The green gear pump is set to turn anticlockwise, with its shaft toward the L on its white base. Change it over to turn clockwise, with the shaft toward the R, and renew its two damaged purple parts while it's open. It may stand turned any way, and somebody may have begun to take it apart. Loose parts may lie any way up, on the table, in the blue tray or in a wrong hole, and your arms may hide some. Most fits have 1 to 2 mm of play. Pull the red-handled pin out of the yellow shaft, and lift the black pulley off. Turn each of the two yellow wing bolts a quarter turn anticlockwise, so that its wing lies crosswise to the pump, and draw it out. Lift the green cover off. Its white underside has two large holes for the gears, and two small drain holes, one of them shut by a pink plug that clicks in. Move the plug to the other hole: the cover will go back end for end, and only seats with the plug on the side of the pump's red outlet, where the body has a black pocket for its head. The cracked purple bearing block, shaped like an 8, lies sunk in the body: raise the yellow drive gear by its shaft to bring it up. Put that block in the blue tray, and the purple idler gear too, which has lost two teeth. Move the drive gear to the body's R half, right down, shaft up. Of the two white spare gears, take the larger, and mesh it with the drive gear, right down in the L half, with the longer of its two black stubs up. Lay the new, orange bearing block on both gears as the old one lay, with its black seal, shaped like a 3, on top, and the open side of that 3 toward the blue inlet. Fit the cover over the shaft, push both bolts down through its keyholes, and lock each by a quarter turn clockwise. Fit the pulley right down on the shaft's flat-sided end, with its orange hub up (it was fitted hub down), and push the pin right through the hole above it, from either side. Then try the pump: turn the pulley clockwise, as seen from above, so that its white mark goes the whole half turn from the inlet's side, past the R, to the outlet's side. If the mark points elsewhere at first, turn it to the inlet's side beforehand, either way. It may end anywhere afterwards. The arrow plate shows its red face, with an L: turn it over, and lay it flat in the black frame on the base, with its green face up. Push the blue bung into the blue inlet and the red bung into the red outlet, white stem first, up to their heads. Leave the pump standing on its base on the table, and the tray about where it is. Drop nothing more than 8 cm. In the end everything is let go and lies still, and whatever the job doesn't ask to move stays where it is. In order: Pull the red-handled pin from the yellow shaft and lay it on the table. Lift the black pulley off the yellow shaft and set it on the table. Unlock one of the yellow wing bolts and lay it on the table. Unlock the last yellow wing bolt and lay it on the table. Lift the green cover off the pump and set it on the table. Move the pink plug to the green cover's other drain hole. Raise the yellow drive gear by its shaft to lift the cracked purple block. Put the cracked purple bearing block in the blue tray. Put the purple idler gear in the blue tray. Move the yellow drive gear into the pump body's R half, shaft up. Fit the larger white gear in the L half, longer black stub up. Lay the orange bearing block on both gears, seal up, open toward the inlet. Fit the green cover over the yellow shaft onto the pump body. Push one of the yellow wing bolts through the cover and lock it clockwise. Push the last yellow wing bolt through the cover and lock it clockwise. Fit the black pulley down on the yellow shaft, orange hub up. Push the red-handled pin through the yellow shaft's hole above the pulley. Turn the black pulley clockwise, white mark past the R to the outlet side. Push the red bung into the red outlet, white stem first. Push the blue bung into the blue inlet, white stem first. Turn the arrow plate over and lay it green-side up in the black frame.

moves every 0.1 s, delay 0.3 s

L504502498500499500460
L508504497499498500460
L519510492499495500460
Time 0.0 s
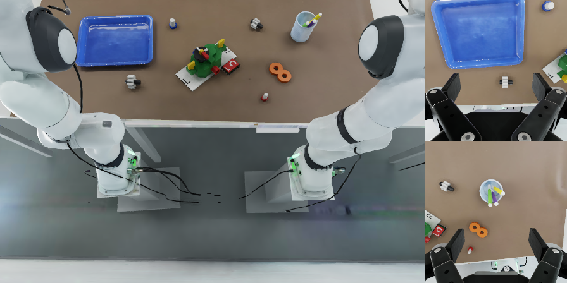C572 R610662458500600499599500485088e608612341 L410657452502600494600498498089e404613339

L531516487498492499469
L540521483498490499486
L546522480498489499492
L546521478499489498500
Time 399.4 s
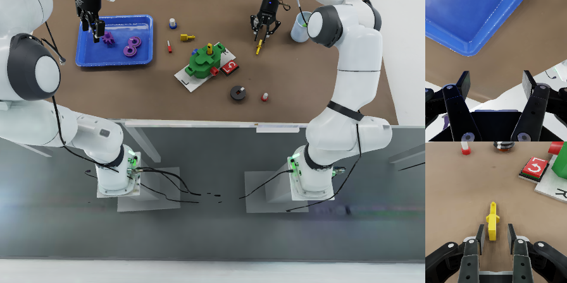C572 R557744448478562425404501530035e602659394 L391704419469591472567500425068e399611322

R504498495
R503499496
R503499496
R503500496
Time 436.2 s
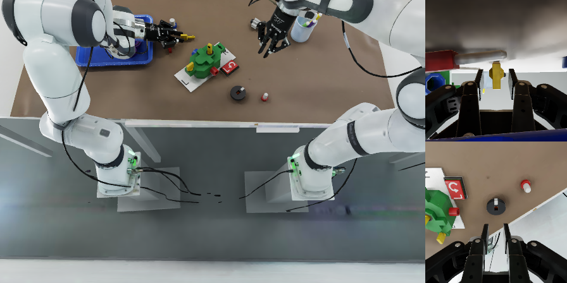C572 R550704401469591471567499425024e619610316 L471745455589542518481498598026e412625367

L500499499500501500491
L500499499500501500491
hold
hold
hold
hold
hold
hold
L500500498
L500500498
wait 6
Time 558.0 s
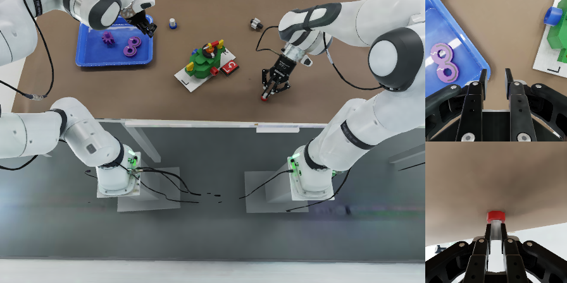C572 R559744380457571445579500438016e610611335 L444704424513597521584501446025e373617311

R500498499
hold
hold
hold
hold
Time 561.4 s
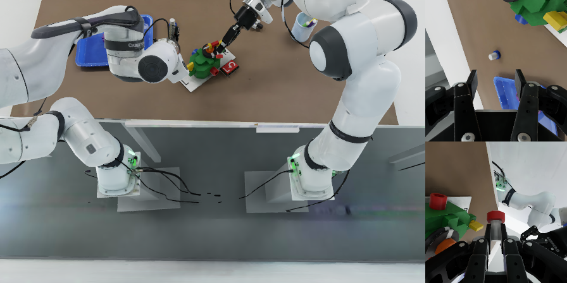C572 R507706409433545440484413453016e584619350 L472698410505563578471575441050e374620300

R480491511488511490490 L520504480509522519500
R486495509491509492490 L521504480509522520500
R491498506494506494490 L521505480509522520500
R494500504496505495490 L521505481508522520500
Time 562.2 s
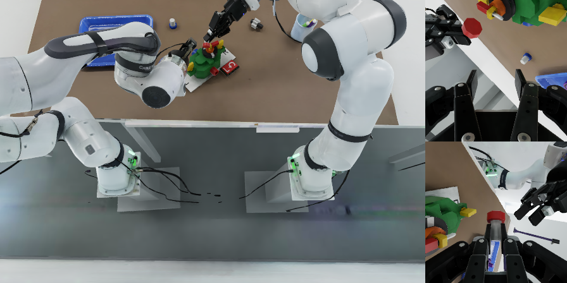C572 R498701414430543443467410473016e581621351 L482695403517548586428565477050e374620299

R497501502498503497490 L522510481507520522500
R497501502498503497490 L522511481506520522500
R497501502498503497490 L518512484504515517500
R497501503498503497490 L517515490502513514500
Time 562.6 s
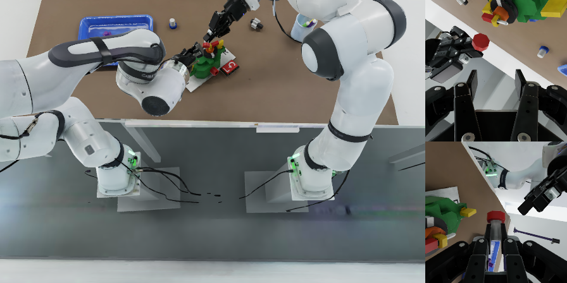C572 R498701414430543443467410473016e581621351 L487693400523543587414551497050e374620299

R498500502499502498490 L517517494501511512500
R500499502 L517519497500510511500
R501499502 L516520498499508510500
R501499502 L515520500498506508500
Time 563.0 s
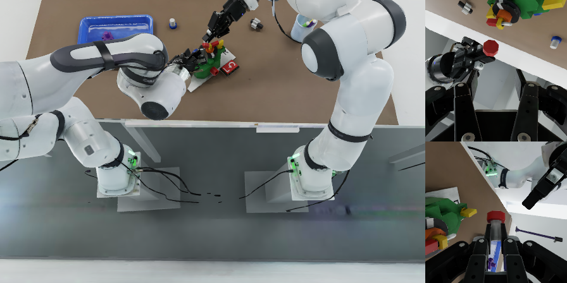C572 R497701414430543444464410475016e580621351 L489692398527540587409541509050e374620299

R501499502 L515520503497505506500
R501499502 L514521505497504505500
R501499501 L513521505496503504500
L511520504495503503500
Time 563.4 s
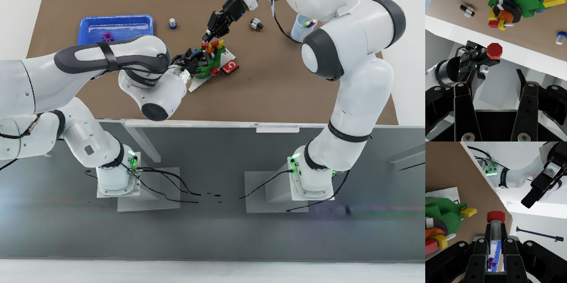C572 R497701414430543444464410476016e580621351 L491693398529539587408535515050e375619300

L510519502495502502500
L509518501495502502500
L509518500496502502500
L508518500496502502500
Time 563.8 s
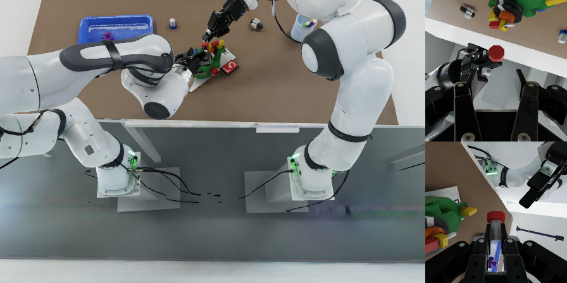C572 R497701415429543444464410476016e581621351 L492694400529539587407533516050e378618302

L508518500496502502500
L508518500496502502500
L508517499496502502500
L508517499496502502500
L508517499496502502500
L508517499496502502500
L508517499496502502500
L507516500496502501500
L506512501497501501500
L504507501
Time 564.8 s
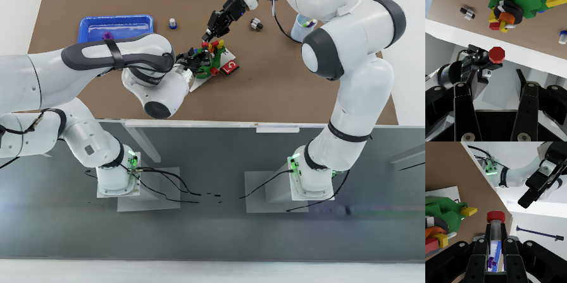C572 R497701415429543444464410476016e581621351 L493695400530540587407532517050e379617303

L503503500
L502500499
hold
hold
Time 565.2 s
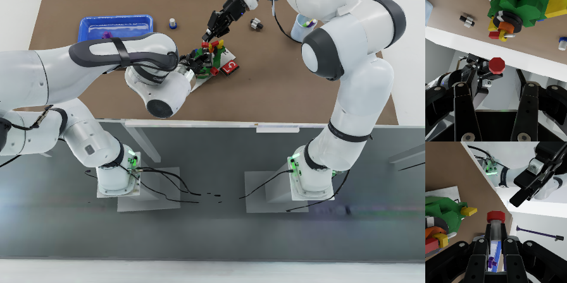C572 R497701415429543444464410476016e581621351 L494698400529543585406531517050e382616304

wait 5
L498501502501501500500
L497503505
L499506512
L501510515
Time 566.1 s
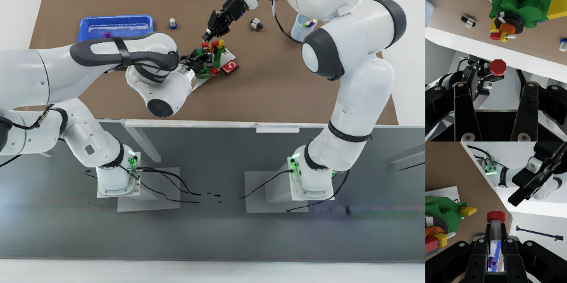C572 R497701415429543444464410476016e581621351 L495698400530543585407531517050e382616304

L503511514
L506511515
L507509514
L507508514
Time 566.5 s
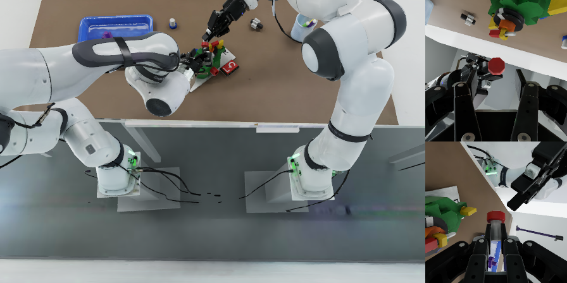C572 R497701415429543444464410476016e581621351 L494699403531541586407532518050e384615305

L506507511
L505506510
L505506510
L504504509
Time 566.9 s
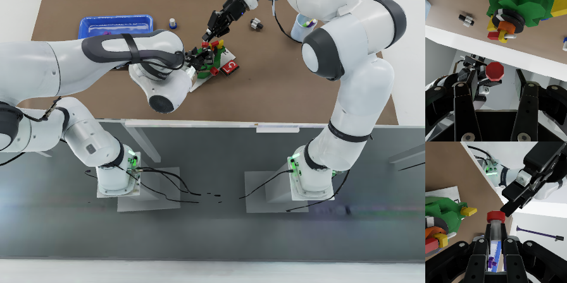C572 R497701415429544444464410476016e581621351 L495701406531542586407531518050e388614308

L503504508
L503504508
L503503506
L502502505
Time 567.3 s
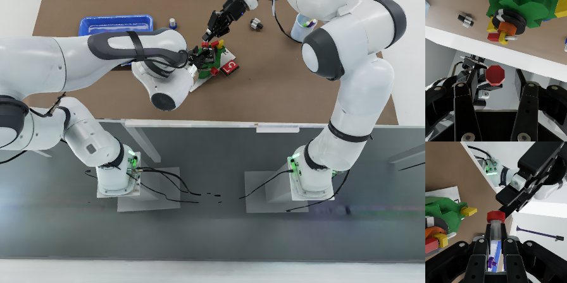C572 R497701415429544444464410476016e581621351 L496702408531542586407531518050e390613310

L502502503
L502501503
L501501502
L501501502
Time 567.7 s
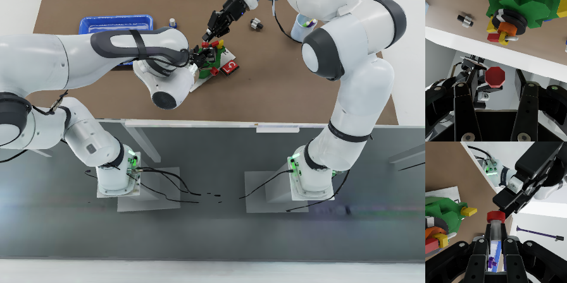C572 R497701414429544444464410476016e581621351 L497703409530542585407531518050e391613311

L501501502
L501501502
L501501503
L501501502
L501502502
L501502501
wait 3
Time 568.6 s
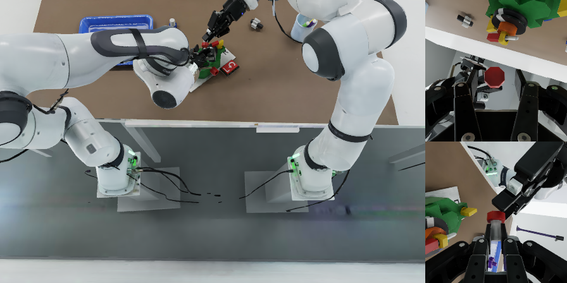C572 R497701414429544444464410476016e581621351 L496703410530542585407531518050e391613311

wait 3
L501500499500501500460
L501499499500501500460
L501499499500501500460
L501499499501500500469
L500499499501500500475
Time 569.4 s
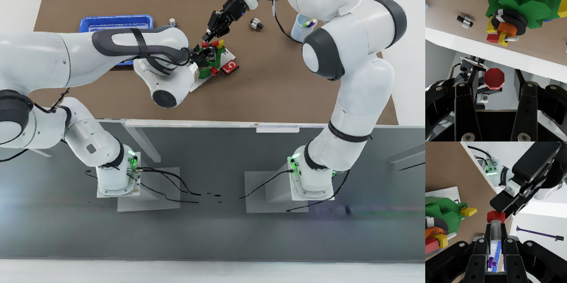C572 R497701414429544444464410476016e581621351 L497703410531542585407531518031e392612312

L500499499501500500475
L500499499501500500475
hold
hold
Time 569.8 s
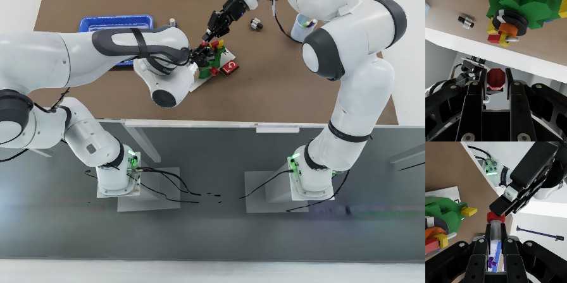C572 R497701414429544444464410476016e581621351 L497703410531542585407531519025e392612312

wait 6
R500500500500500500514
R500500500500500500513
R500500500500500500513
R500500500500500500507
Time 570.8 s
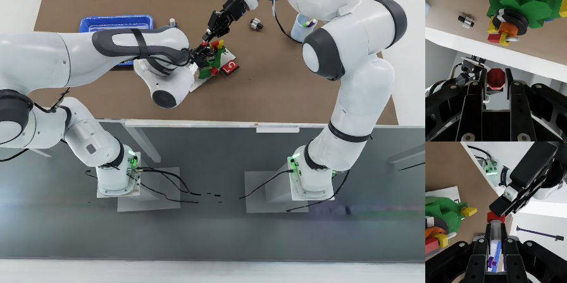C572 R497701414429544444464410476016e581621351 L497703410531542585407531519025e392612312

L498500501
L497500502
L497500502
L497501501
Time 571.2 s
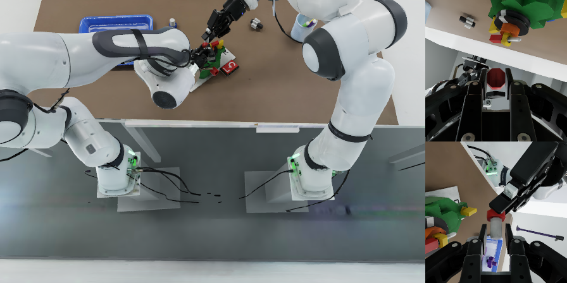C572 R497701414429544444464410476029e581621351 L497703409531542585407531519025e392612312

L497501501
L497501501
L497501501
L497501501
L497500501
L498500501
L498500501
L498500501
L498499501
L498499501
L498499501
L498499501
L499499501
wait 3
R503498502
R506496505
R513492510
R520488516
R531485521502498499500
R538483525505496499500
R531486521505495499500
R531493517511491498500 L502502498499498499490
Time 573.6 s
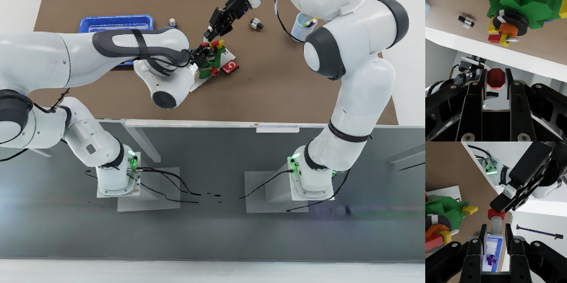C572 R500700417429544445463410476029e582621351 L497703410531542585407531519025e392612312

R532501513516488497500 L504505497499497498490
R534506511520485496500 L510513493498493495490
R535506511521484496500 L515521489497489492490
R535506512522485496500 L523533483496485489490
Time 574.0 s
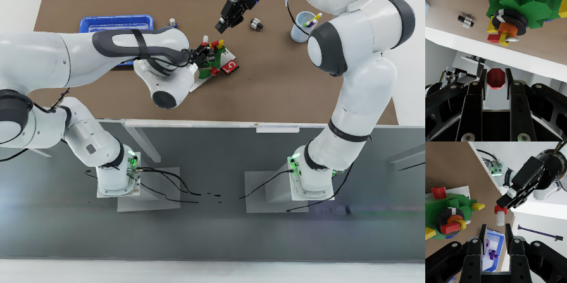C572 R510696422432549446463413469029e585620352 L497703410531542585407531518025e392612312

R534506513522486496500 L530543479495482488490
R524504511517489497500 L529538482495486491490
R523504509517489497500 L532541483495485490490
R525507509518488497500 L532542484494483489490
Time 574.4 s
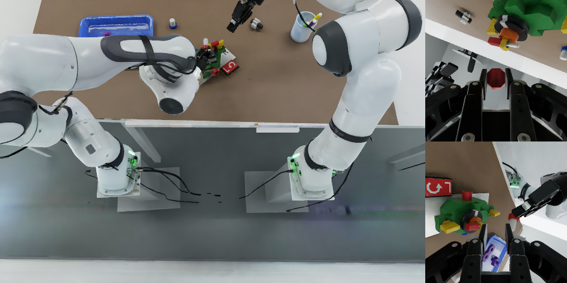C572 R523699424444564448465424445029e587619351 L499707407524540588409542506025e397612314

R521507507516490498500 L527535487495485491490
R523507505516490498500 L529539484495484490490
R527507505517489498500 L530541482494483489490
R523506504515490498500 L525536484495485491490
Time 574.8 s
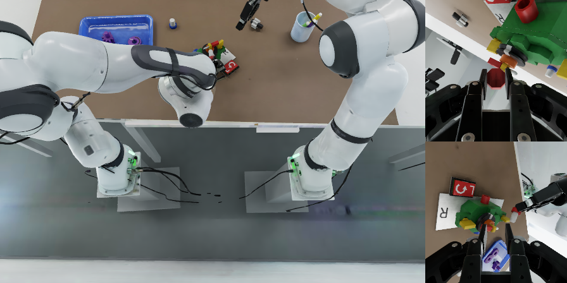C572 R529700427451573452468434432029e590617349 L505715403517541590414551493025e407611320

R524505503515490499500 L528539482495484491490
R526506504517489498500 L528542481495482489490
R522505503514490499500 L524537482495485491490
R520504502513491499500 L525540481495484491490
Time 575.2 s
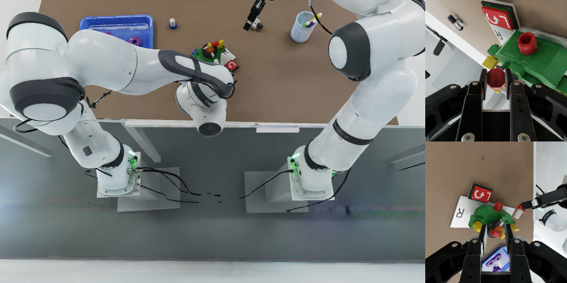C572 R537702429459582461474448419029e595615345 L512724398508543590423560478025e421614327

R518503502511492499500 L523539481495484491490
R515504502510493499500 L520534483496485492490
R512503502508494500500 L518533485496487493490
R509503502507494500500 L514531487496487494490
